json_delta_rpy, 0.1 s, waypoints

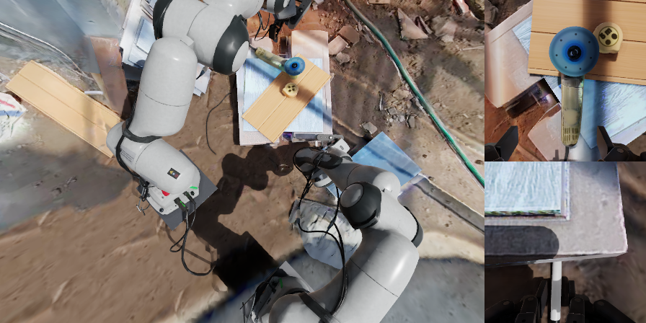R 597 5 21, 34 32 -88, 70 -72 1, 28. L 733 468 332, 13 -6 -99, -98 -18 -12, 90. Camera 63 17 1199, 17 17 -97, 72 -69 0

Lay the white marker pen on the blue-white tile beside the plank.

{"right": {"position": {"x": -0.7, "y": 2.9, "z": -5.2}, "rotation": {"roll": 0.1, "pitch": 0.6, "yaw": -0.4}}, "left": {"position": {"x": -19.0, "y": -0.3, "z": -7.9}, "rotation": {"roll": 0.8, "pitch": 1.6, "yaw": -0.6}}}
